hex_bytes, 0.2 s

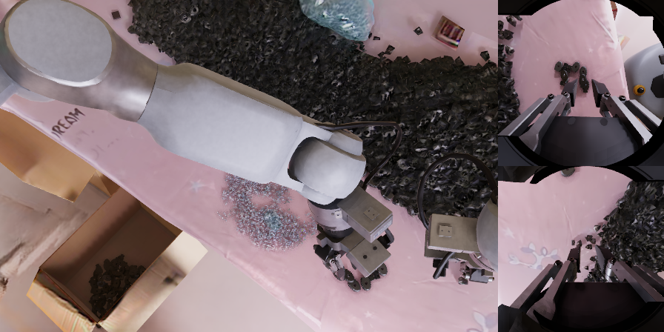R 353 873 244, 16 97 18, 16 -21 97, 29. L 166 907 230, 22 94 -26, -76 0 -65, 29. Camera 953, 0 91 42, 100 0 0

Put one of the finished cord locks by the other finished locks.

800800800800800800B247F07F1869800800800B54
